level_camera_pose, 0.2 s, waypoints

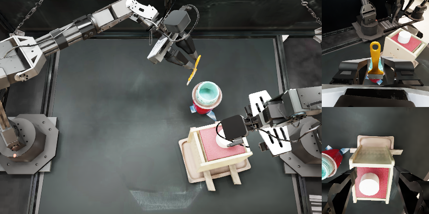R 234 726 185, -4 100 0, 26 1 -96, 59. L 74 698 376, 76 47 -45, -49 -3 -87, 19. Camera 959, -2 94 33, 100 2 0
R559682296496600500526501404059 L519675344576547455451497413019

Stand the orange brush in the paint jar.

R559681296496600500526501403060 L519669342578545455450501413000
